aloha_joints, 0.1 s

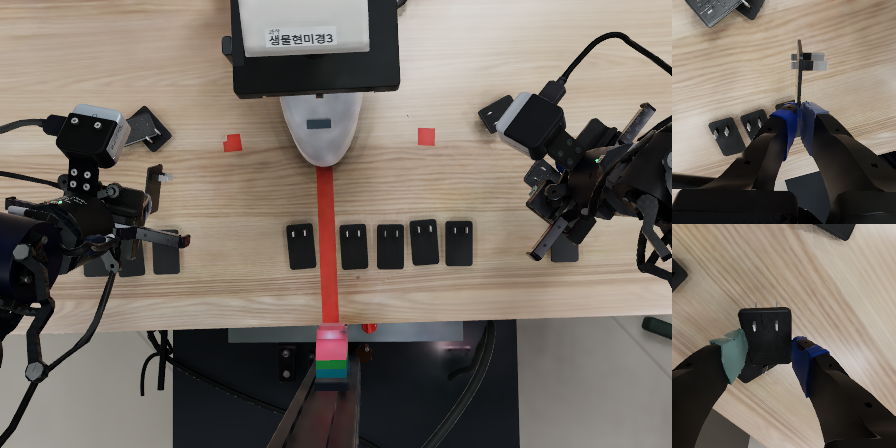R joints 5 47 -27 88 33 30 -51, 228 -225 69, 11 12 -99, 78 -63 1, 29. L joints 2 -48 26 107 -48 17 57, 213 182 96, 26 -16 -95, -24 -97 10, 1. Camera 154 -29 714, 6 3 -100, -2 -100 -3
[0.038, -0.838, 0.446, 1.865, -0.831, 0.289, 1.002, 0.01, 0.090, 0.827, -0.469, 1.527, 0.577, 0.522, -0.894, 0.28]

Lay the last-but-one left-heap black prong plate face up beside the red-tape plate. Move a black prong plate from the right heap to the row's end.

[0.226, -0.761, 0.371, 1.881, -0.982, 0.248, 0.816, 0.00, 0.203, 1.075, -0.741, 1.441, 0.393, 0.779, -0.455, 0.24]
